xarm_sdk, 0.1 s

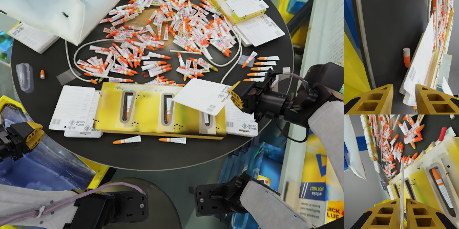R 270 -183 153, 62 59 -52, -38 -35 -85, 4. L 232 396 38, 65 -58 -49, 34 -35 87, 23. Camera 49 15 568, 37 -6 -93, -7 -100 3
right.set_servo_cartesian([270.0, -182.9, 152.9, -121.3, 0.3, -46.9])
right.set_gripper_position(34)
left.set_servo_cartesian([231.7, 396.5, 38.2, 119.5, -1.9, 47.6])
left.set_gripper_position(212)

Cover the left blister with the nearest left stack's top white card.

right.set_servo_cartesian([275.7, -115.7, 145.8, -120.3, -1.4, -28.8])
right.set_gripper_position(0)
left.set_servo_cartesian([237.4, 381.2, 28.9, 120.1, 0.5, 47.1])
left.set_gripper_position(207)
